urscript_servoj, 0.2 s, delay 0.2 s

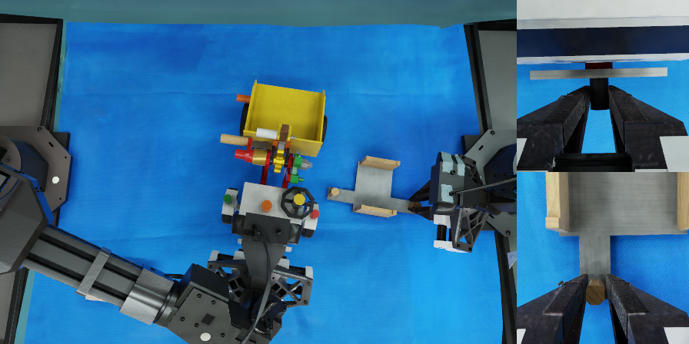R joints 31 -25 74 135 -26 -101, -47 -268 29, 8 46 -88, 98 -18 0, 13. L joints -27 35 -14 26 78 -116, -135 5 53, 45 -10 -89, -16 -99 3, 13. Camera -136 20 657, 23 -1 -97, 1 -100 1
servoj([0.5393, -0.4399, 1.2844, 2.3606, -0.4595, -1.7597]) # right
rq_move(203) # right
servoj([-0.4699, 0.6141, -0.2424, 0.4590, 1.3573, -2.0202]) # left
rq_move(204) # left

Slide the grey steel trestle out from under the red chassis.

rq_move(255) # right
servoj([-0.4840, 0.6644, -0.2266, 0.5025, 1.3582, -2.0545]) # left
rq_move(255) # left
